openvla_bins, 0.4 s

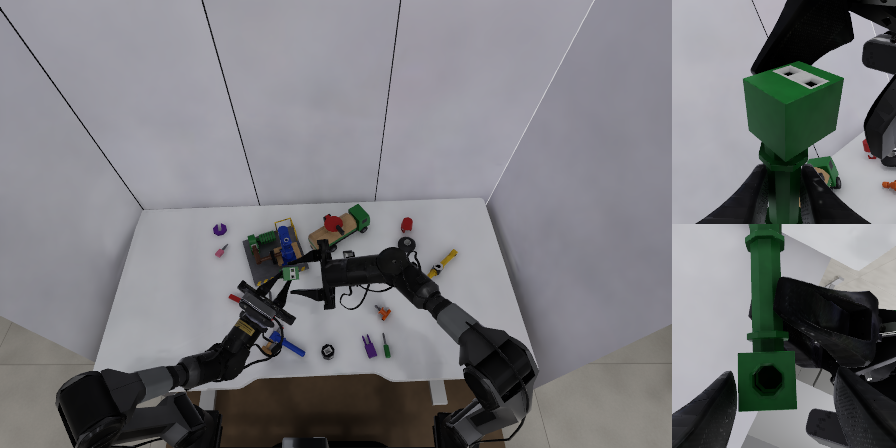R -85 115 825, -93 14 33, 11 99 -11, 54. L -117 122 872, 51 -74 43, 80 59 6, 18. Camera 1071, -1 -56 -83

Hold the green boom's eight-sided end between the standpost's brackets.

122 129 130 128 128 128 135 128 128 128 128 128 128 0
